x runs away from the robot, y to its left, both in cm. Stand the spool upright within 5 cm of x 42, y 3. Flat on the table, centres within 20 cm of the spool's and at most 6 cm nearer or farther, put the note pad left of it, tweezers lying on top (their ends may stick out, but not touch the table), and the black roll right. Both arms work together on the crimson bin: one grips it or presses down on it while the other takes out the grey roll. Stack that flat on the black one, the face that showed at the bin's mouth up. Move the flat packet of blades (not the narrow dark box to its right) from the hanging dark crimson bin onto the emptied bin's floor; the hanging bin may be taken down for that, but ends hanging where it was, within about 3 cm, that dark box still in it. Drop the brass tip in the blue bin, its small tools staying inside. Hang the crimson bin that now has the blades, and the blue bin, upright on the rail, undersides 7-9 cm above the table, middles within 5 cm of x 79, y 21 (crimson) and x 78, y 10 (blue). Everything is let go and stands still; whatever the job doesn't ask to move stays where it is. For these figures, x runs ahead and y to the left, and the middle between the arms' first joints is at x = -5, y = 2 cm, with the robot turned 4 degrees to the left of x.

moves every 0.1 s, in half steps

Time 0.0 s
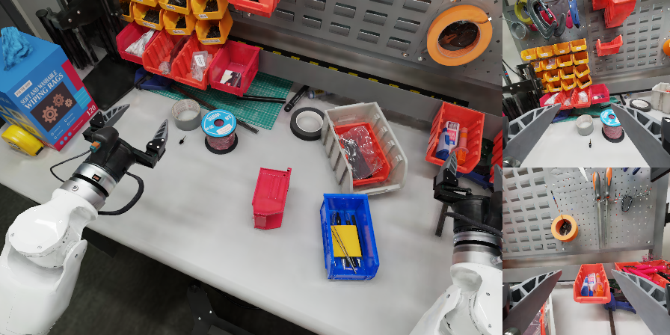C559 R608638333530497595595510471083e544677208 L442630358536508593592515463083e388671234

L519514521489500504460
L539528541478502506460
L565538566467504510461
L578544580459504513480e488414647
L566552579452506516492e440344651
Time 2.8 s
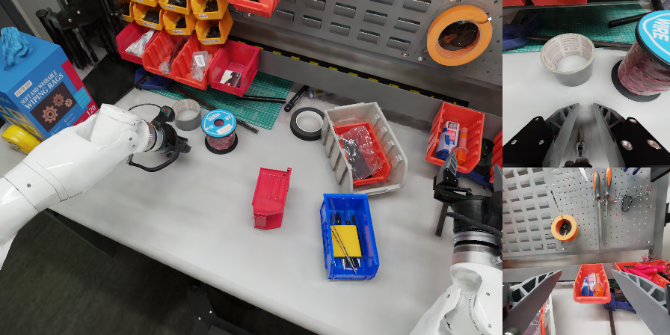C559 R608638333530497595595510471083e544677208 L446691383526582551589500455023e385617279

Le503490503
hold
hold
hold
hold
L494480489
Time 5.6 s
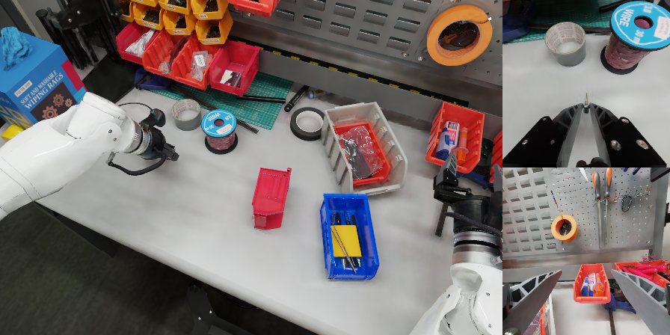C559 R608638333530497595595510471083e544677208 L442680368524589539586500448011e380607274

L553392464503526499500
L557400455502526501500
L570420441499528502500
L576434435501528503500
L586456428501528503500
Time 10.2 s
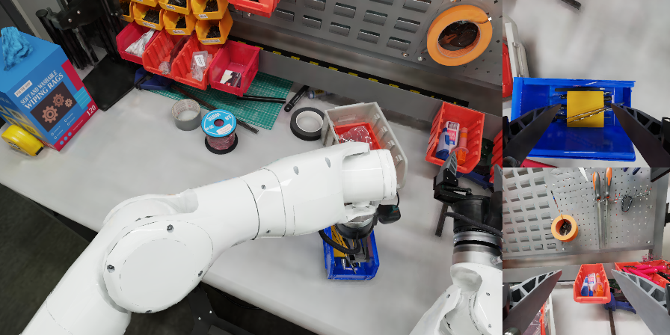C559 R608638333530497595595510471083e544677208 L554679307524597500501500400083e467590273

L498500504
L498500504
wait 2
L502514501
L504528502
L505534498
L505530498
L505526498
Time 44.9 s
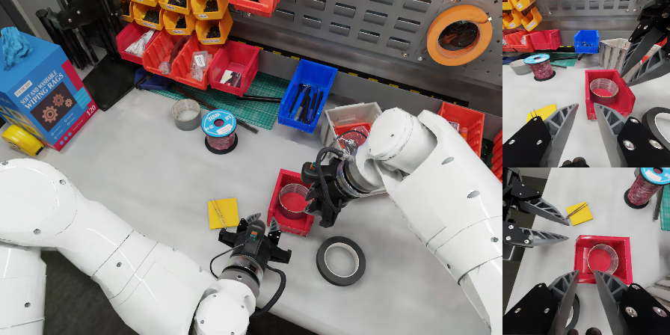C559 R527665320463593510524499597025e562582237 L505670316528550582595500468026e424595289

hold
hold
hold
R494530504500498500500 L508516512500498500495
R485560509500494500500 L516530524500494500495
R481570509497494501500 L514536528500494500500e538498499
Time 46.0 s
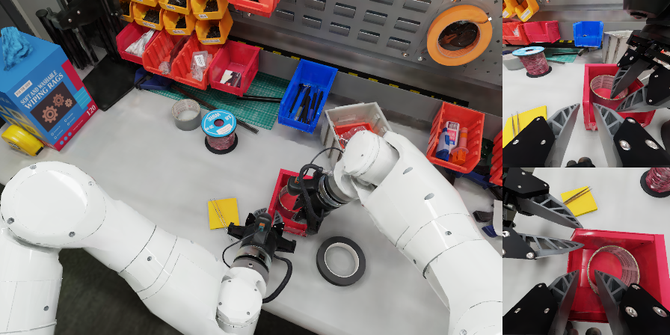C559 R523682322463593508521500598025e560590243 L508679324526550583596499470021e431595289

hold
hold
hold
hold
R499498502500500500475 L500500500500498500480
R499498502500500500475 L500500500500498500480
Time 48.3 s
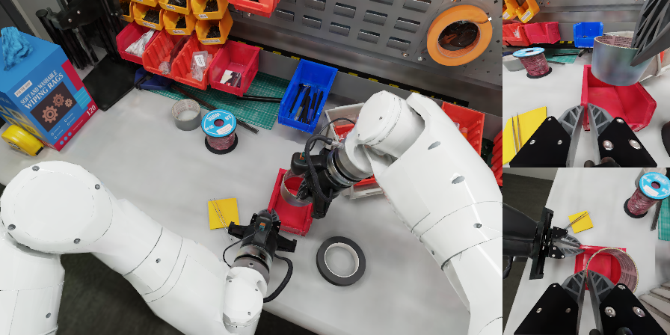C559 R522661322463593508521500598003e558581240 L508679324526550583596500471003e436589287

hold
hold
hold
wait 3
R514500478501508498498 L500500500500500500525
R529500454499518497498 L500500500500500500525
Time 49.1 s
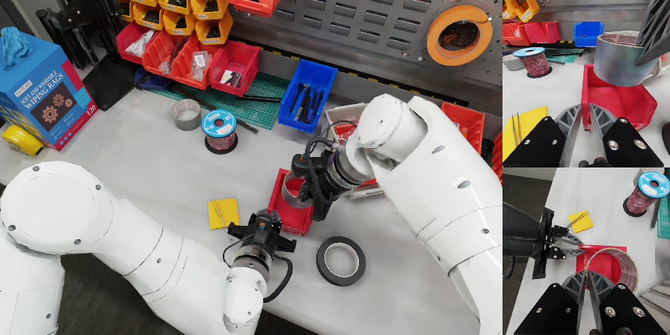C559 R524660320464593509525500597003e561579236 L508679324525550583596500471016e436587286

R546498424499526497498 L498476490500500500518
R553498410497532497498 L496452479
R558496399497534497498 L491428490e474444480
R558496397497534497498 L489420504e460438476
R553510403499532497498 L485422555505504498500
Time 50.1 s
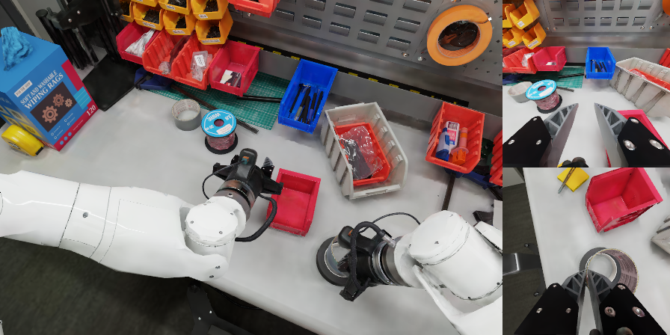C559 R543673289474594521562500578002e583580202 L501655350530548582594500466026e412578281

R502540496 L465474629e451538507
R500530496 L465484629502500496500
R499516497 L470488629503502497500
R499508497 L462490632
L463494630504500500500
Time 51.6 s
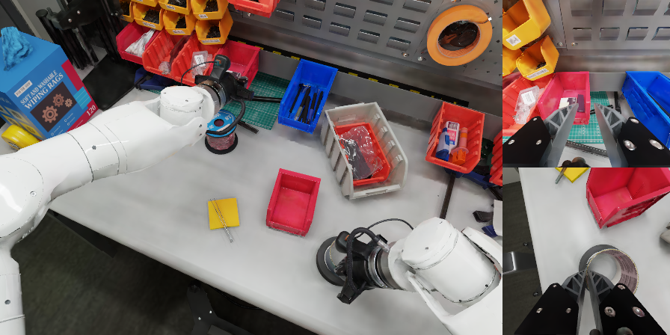C559 R543678288474595520562500578002e582579204 L488651407535544583592500461026e414595288

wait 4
R500500500500500500540 L505510513
R500500500500500500540 L511524525
R503476499500500500540 L513530530
R503450497500500500540 L511530531
R532432497501500498538 L509524528
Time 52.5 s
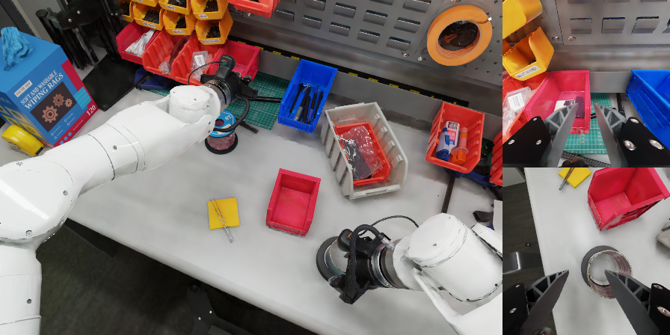C559 R543673287474595519562501579059e581578202 L491655412535543583592500461026e420599290

R557430494501500498523 L509522524
R570438496503502499507 L507518523
R567448497 L507518523
R554462495 L505512513
R543472497 L500506504
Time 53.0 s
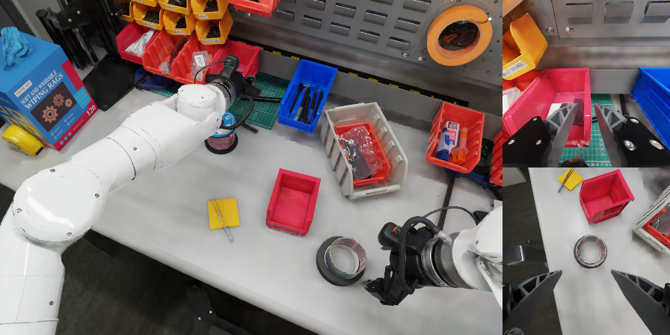C559 R557659285474595520561500579082e581575195 L493659418535543583592500461026e427605291

R522486499
R510494502
hold
hold
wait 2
L500500500498498499474
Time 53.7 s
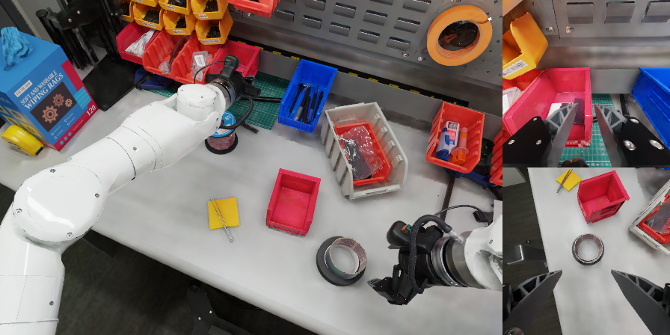C559 R559658285475595520562500579082e581574194 L493660418535544583592500462020e427605291

L500500500498498499474
L500500500500500500487
hold
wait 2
L503494499494500504499
L505486498487500505499
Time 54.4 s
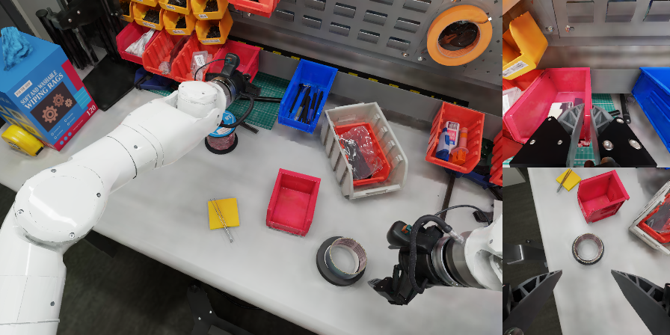C559 R560658285475595520562500579082e581574194 L493659418534547582592500462002e428604291

L505482498484500506499
L505482498485500504499
L510474498492500503499
L512468497
L514462497
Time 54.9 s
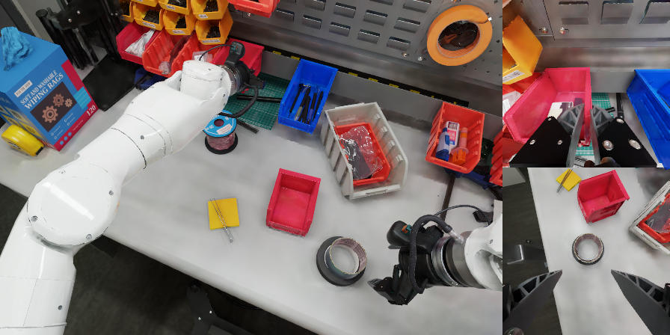C559 R559658285475595520562500579082e581574194 L495655416532555577592500461002e433602290

L512460499
L507470484
L499476473
L488486453
L484490436498500499499
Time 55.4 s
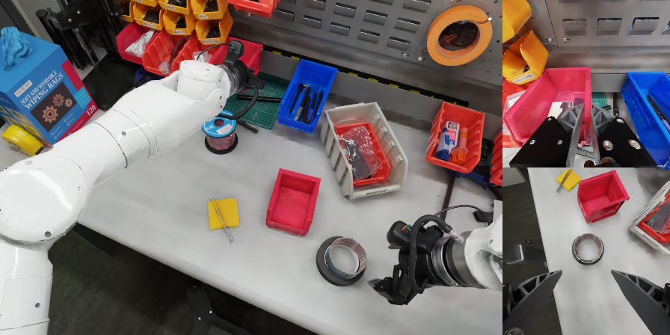C559 R559658285475595520562500579082e581574194 L493650410531555578593500462002e425595289

L486492417496504500499e407474488
L493488407496508500499e411482483
L506488396493512501499
L516488389492514503499
L517488387492516503499
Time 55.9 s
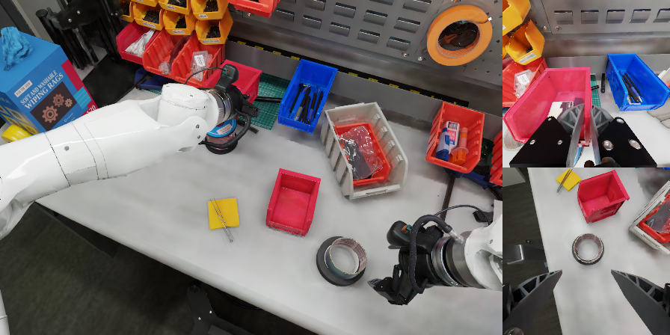C559 R559658285475595520562500579082e581574194 L492650386535560571590500455002e406589285

L514488388494516504499e440496478
L521494393497516503499e449506482
L530498397497518501499
L532508403497518501499
L529508408500516500499
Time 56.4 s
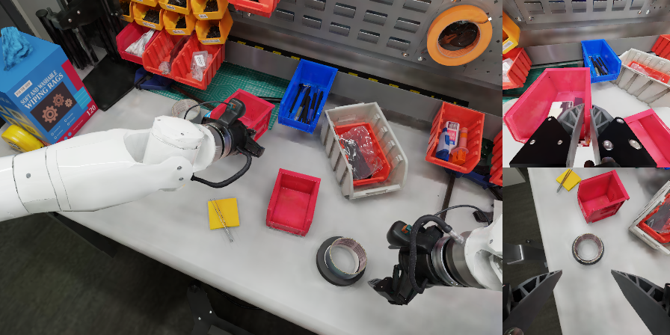C559 R559658285475595520562500579082e581574194 L497652360544564563582500443002e395590281

L527526422503514497499
L521542437507512494499e475534498
L507564459508506492499e477548503
L500572476508502491499
L495574487510500491499
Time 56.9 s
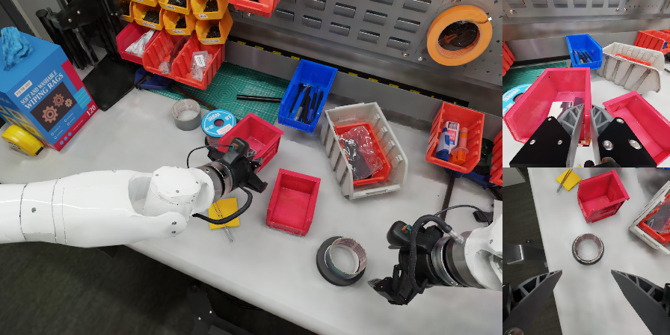C559 R559658285475595520562500579082e581574194 L501663350552555565578500438002e390598280

L491578490510500493499
L493574490508500492499
L492570492508500492499e498550505
L494554493e498540504
L494540499
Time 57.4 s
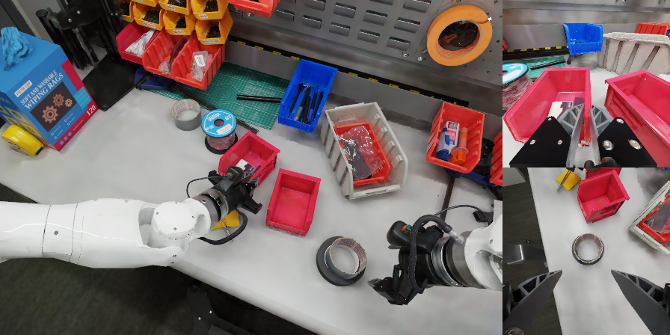C559 R559658285475595520562500579082e581574194 L500679348555548568578500437002e390607282

L498512505
L497506501
L498506499
L497506501
L496506500
L496506498
L496506498
L496506498
L498506499
L498504499
L498504499
L498504499
L498504499
L498504499
L498504499
L498504499
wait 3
L498500499499500502540
L498500499499500502540
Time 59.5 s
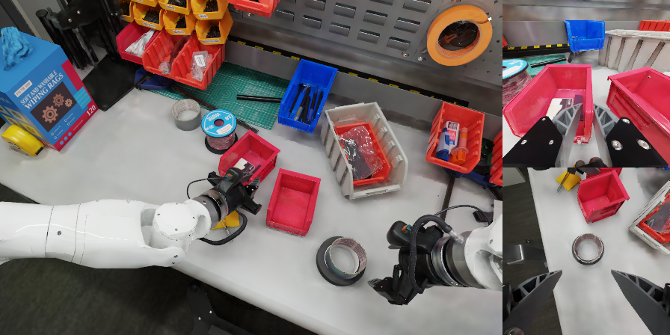C559 R559658285475595520562500579082e581574194 L499681348554549568578499438012e390608282

L499462497503500499538
L494434493503500499518
L497426497504516511506
L498436504504530521500
L494448519502544536500
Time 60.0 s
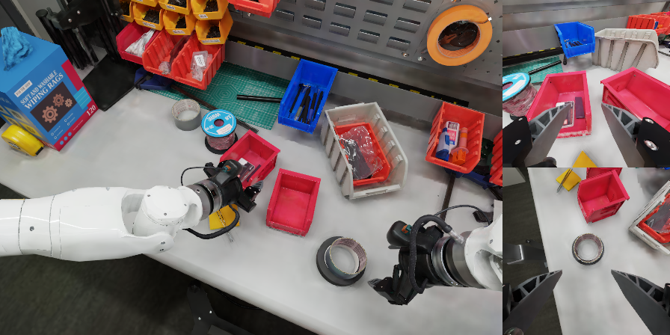C559 R559658285475595520562500579082e581574194 L498673345557558558567508426050e386601279

L488458527501552546500
L487460536504556550500e531454509
L487464536504558552500e555452520
L487468536502556551500
L487470536502556551500
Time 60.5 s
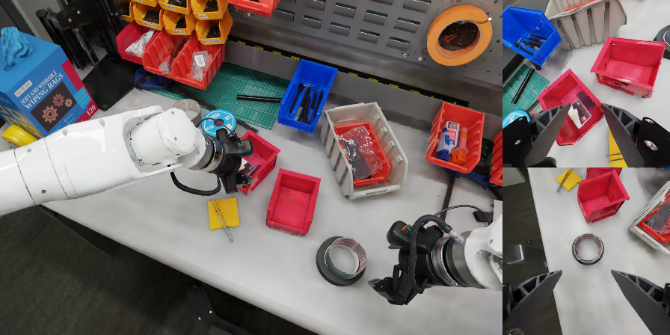C559 R559658285475595520562500579082e581574194 L494669348546584527511524404050e399589281

L484480537501556553500
L484482537503558554500
L482486536502554551500
L483490534502550549500
L486494527502542540500
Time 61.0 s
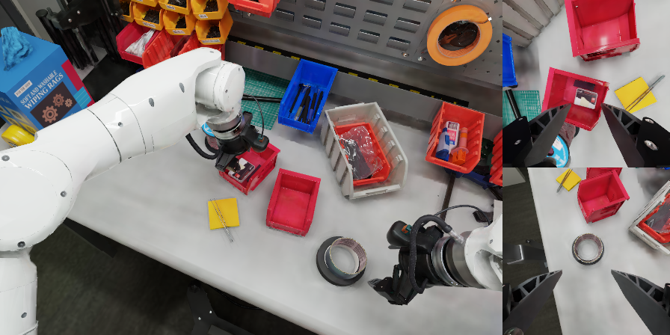C559 R559658285475595520562500579082e581574194 L491668353513599509455514412050e430583285

L490494522501536533500e589534502
L491494520502526525500
L499496513501520518500
L499494508500510509500
L499494508
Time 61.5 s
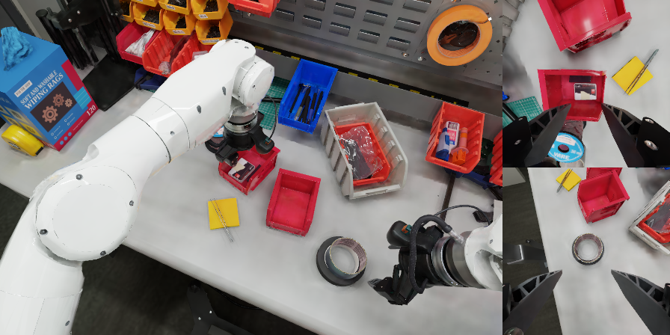C559 R559658285475595520562500579082e581574194 L489668356498600508438505421050e444589285

L498494505
L499494502
L500494500
L500494500
L501496503
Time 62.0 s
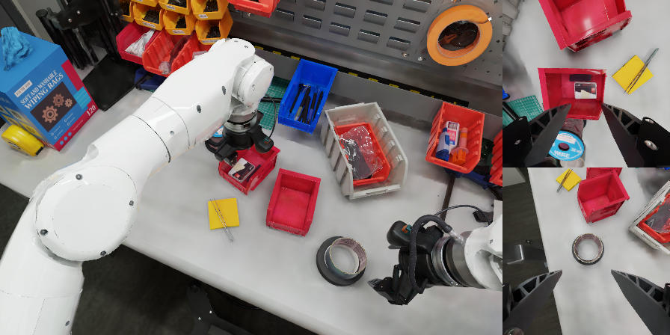C559 R559658285475595520562500579082e581574194 L489668356498600508438505422050e445589285

hold
hold
hold
hold
L502522501501498503523
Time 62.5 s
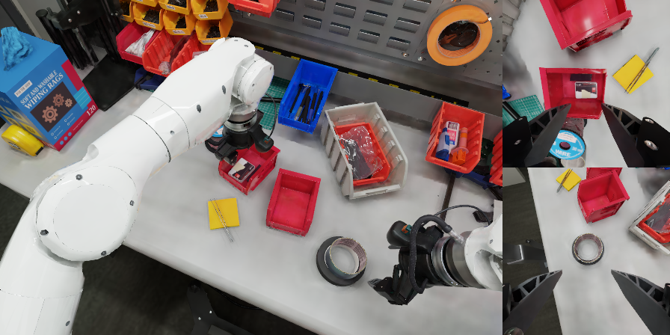C559 R559658285475595520562500579082e581574194 L489668356498600509438505422055e445590285

L503544503500496504524
L504558506500496504514
L502560510500494504500
L500556509500494504500
L499552506
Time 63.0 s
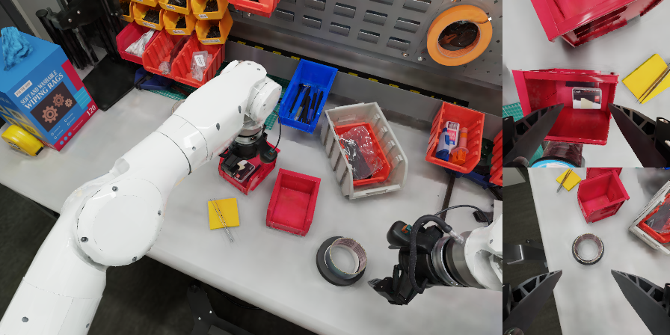C559 R559658285475595520562500579082e581574194 L490681357494600508440503420073e450599286

L497544507
L495538507
L497530507
L499522506
L499512506
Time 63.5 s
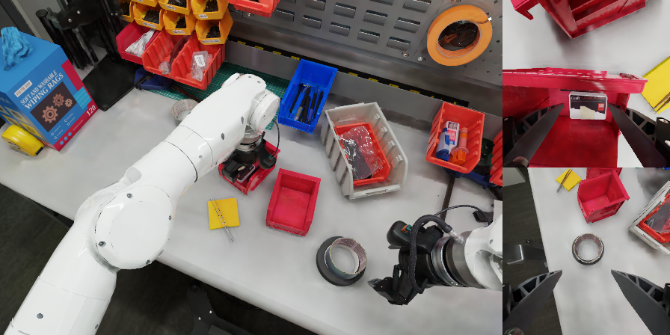C559 R559658285475595520562500579082e581574194 L490689358494599508441503420073e452604286

L498504504
hold
hold
hold
L497502501502498501472
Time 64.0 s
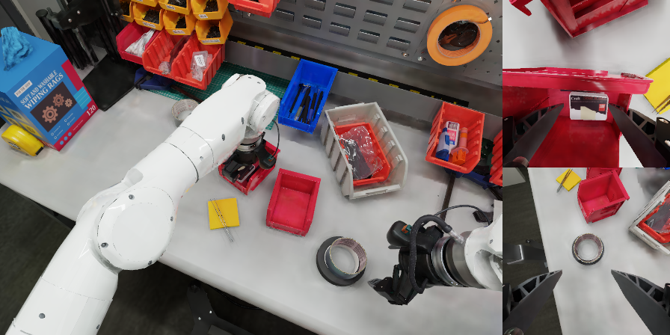C559 R559658285475595520562500579082e581574194 L490689358494599508441503419068e452604286

L497502501502498501472
L499476502500500500483
L500450500500500500484
L504422500503500497484
L506408496
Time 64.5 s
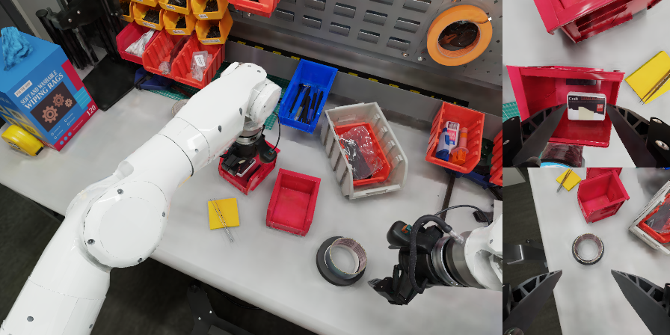C559 R559658285475595520562500579082e581574194 L490679358494599509441503419062e451598285

L513404486503496497490
L525408478506494496490e482430486
L552438446503486497490
L576464422502478496490
L593490408501476498490
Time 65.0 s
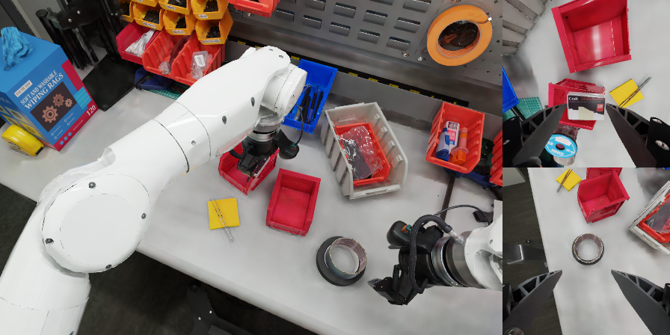C559 R559658285475595520562500579082e581574194 L499664349495599511451507413062e450586282

L593498412501476498490
L594512415497478497490
L593520418497478497490
L562546448498484499490
L533568475499492502490
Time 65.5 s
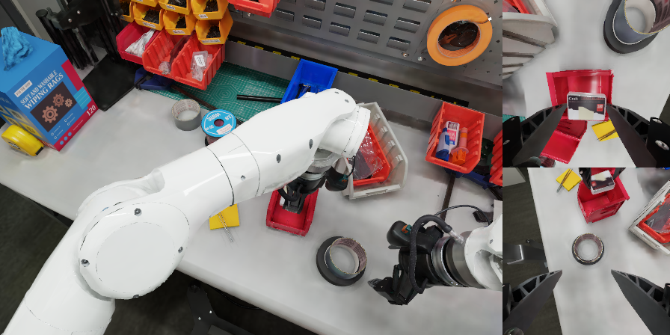C559 R559658285475595520562500579082e581574194 L520668329494599508468506405062e461586276

L506580496
L500582500498498504490
L496570500
L497558503498500504490
L497540503
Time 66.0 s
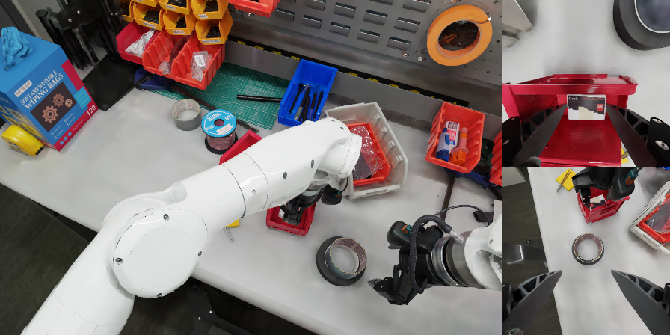C559 R559658285475595520562500579082e581574194 L521687329492599507470504405062e465597278

L498530499
L499514502
L500506500
hold
hold
hold
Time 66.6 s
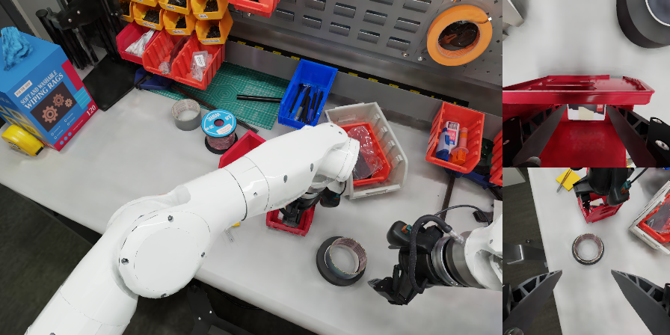C559 R559658285475595520562500579082e581574194 L521689329492599507470504405062e465599278

L500502500502500501514
L500502500502500501509
L500502500500500500506
hold
hold
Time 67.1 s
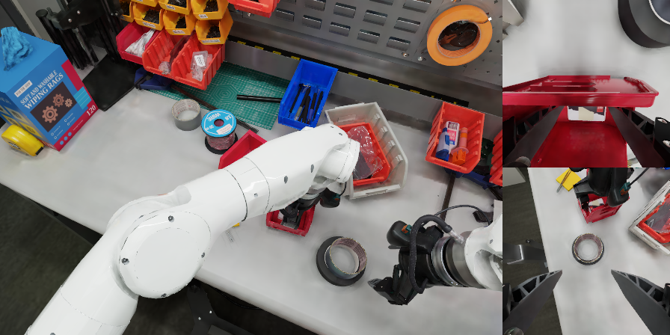C559 R559658285475595520562500579082e581574194 L521690329492599507470504405071e465598278

hold
L502468496
L504436495499500497500
L510408498502500495500
L511400496502500495500
